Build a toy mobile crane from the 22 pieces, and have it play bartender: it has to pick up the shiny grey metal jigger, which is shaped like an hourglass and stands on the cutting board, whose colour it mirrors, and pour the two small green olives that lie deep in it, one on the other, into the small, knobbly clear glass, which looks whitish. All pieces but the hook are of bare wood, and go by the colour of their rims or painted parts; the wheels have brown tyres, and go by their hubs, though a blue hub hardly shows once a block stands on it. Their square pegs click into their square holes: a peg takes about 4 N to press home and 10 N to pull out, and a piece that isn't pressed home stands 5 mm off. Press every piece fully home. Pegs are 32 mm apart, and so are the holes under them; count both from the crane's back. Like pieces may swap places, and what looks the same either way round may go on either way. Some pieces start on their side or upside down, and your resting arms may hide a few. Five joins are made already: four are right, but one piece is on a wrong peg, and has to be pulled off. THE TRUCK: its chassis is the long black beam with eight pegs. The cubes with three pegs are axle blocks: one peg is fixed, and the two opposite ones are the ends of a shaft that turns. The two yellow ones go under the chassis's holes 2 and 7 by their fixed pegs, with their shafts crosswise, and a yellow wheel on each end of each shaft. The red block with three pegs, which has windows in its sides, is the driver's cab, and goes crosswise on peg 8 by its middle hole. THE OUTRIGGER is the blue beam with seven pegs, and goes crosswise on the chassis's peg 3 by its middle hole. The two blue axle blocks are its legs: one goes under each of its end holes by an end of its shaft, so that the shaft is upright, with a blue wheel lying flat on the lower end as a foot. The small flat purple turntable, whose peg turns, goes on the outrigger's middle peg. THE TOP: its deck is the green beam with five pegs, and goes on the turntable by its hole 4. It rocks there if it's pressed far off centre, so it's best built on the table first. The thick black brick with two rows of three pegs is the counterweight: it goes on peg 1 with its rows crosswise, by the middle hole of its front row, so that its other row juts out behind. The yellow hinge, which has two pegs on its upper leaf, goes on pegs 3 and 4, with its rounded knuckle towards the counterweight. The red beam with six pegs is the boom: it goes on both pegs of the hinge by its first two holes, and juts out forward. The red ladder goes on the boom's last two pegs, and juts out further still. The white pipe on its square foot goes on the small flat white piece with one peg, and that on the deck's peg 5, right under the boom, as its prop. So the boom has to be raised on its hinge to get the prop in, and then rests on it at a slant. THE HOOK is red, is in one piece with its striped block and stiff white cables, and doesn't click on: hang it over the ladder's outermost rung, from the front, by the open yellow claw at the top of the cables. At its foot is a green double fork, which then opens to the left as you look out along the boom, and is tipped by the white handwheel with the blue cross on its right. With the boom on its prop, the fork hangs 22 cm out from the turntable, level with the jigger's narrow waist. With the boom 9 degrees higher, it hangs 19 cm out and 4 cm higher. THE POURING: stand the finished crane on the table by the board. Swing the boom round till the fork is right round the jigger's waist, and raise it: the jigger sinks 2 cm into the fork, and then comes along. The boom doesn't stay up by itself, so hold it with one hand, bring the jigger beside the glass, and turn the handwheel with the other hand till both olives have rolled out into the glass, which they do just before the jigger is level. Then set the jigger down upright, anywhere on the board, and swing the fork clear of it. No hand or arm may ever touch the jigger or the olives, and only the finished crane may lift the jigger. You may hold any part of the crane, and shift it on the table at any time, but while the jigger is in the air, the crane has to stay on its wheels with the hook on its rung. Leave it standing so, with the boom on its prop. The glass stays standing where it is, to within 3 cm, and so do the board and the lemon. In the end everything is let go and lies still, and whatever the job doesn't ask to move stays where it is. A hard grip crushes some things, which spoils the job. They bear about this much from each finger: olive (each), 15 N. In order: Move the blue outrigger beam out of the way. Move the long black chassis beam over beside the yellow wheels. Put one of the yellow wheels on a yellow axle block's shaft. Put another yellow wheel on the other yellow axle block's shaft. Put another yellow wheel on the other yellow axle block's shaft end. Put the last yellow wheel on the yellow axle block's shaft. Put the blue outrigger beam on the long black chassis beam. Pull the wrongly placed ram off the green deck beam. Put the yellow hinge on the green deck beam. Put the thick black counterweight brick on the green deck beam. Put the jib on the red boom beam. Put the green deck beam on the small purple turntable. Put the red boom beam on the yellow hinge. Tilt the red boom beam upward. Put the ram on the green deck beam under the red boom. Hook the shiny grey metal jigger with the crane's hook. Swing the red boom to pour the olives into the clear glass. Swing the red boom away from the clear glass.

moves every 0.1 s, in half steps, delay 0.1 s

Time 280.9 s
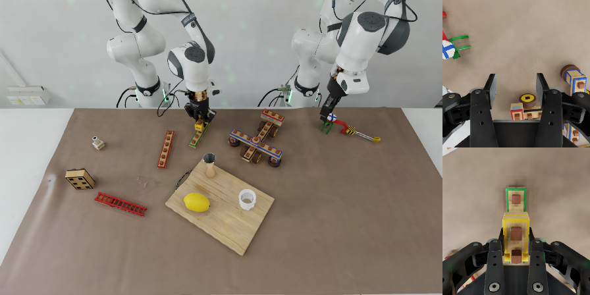C554 R484716435499600501592501460032e420586512 L600675409501600501436501423049e634590523

hold
R500504500
R500506500
R500508500
R502508500
R502510500
R502510500
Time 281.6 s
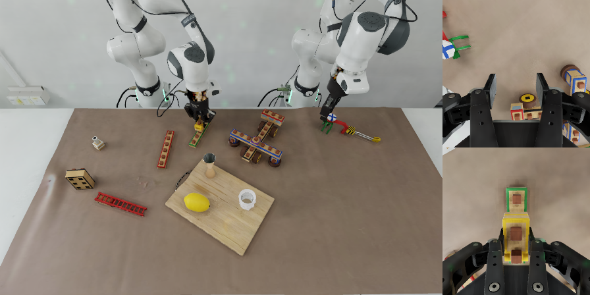C554 R484717435499600501592501460032e420586512 L600675409501600501436501423049e634590523

R502510500
R504510500
R504508498
R506508498
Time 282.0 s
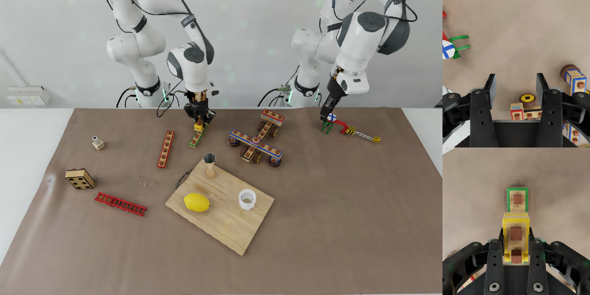C554 R483717435499600500592501460032e420586512 L600675409501600501436501423049e634590523

R506508498
R506508498
R504508498
R504510498
R504510498
R504510498
R504506498
R504504498
R504500498
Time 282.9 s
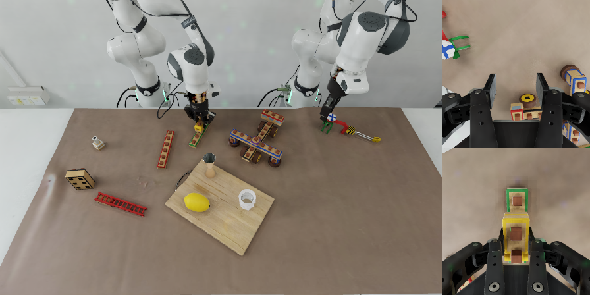C554 R484719435500600501592501460032e420586511 L600675409501600501436501423049e634590523

R504498496
hold
R502500498
hold
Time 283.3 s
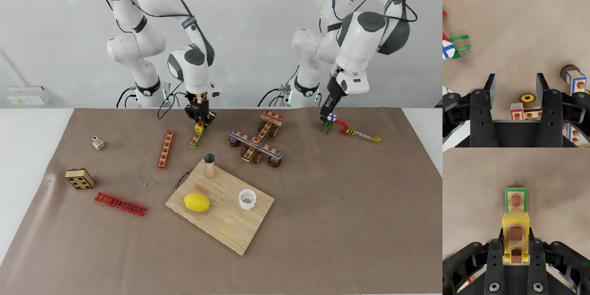C554 R484719435500600501592501461032e421586510 L600675409501600501436501423049e634590523

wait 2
R498502500
hold
R498504500
R498506500
R498508500
R498508500
R498508500
R500506500
R500506500
R500506500
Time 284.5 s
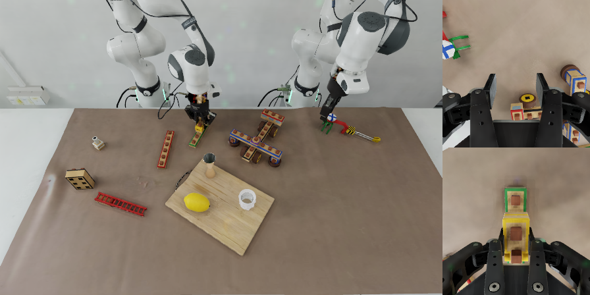C554 R484719435499600501592501461032e421586510 L600675409501600501436501423049e634590523

R498506502
R498506502
R498506502
R500506502
R500504502
R500508502
R500510502
R500510502
R500510502
R500510502
R500510502
R500510502
R500510502
R500510502
R500510502
R500510502
R500510502
R500500500
R500490500
R500484500
R498478502
R498478502
R498478504
R496480504
R496480504
R496480506
R496480506
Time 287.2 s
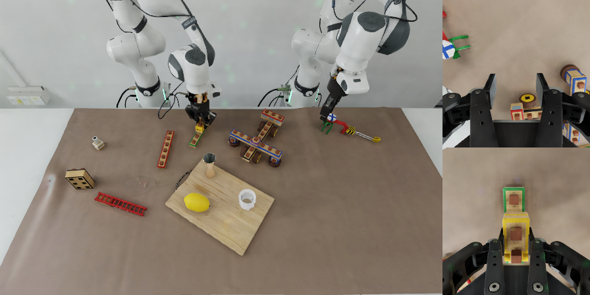C554 R484719435499600501592501460032e421586510 L600675409501600501436501423049e634590523

R496482504
R494484504
R494486504
R494490504
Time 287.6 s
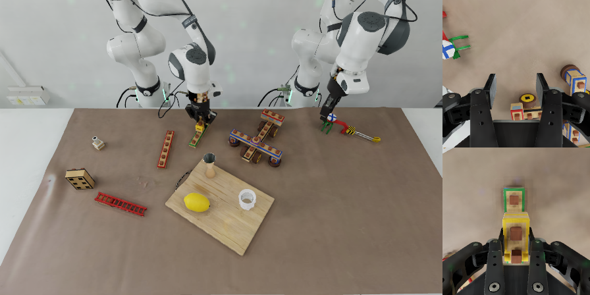C554 R484717435499600501592502460032e420586511 L600675409501600501436501423049e634590523

R496494504
R496500504
R496504504
R498506504
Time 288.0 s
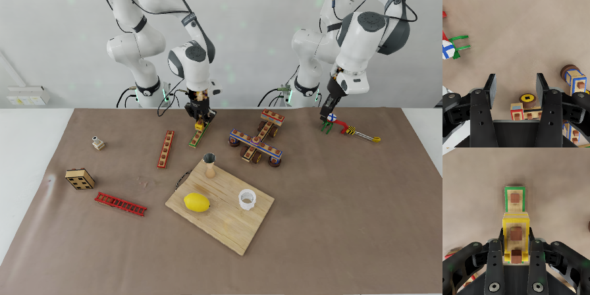C554 R484716435499600501592502460032e420586512 L600675409501600501436501423049e634590523

R500504502
hold
hold
hold
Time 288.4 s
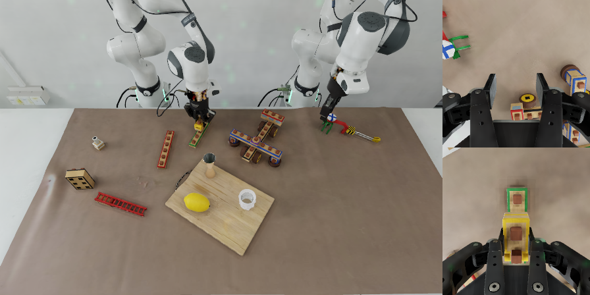C554 R483716435499600502592502460032e420586512 L600675409501600501436501423049e634590523

hold
hold
hold
hold
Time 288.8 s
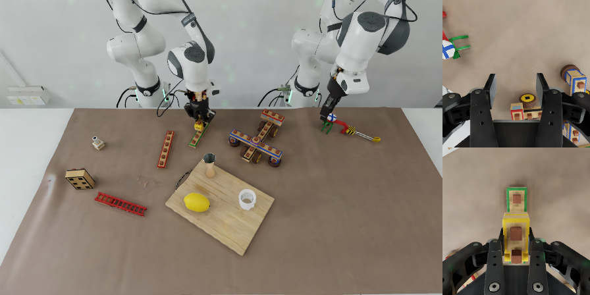C554 R484716435499600501592501460032e420586512 L600675409501600501436501423049e634590523

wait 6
R500504500
R500508500
R500508500
R500510500
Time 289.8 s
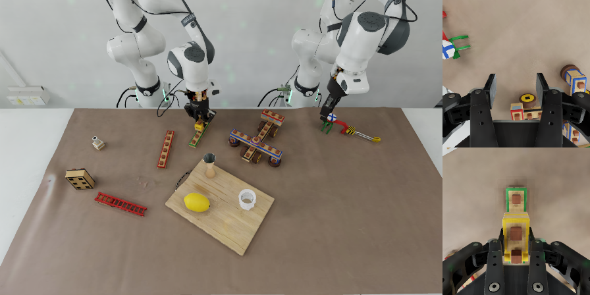C554 R484717435499600501592501460032e420586512 L600675409501600501436501423049e634590523

R502510500
R502510500
R502510500
R504510500
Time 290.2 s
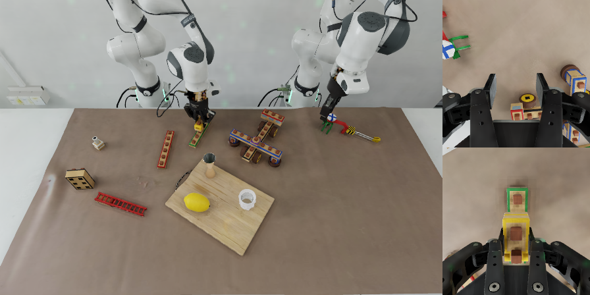C554 R483717435499600501592501460032e420586512 L600675409501600501436501423049e634590523

R504510500
R504508498
R504508498
R506508498
R506508498
R504510498
R504510498
R504510498
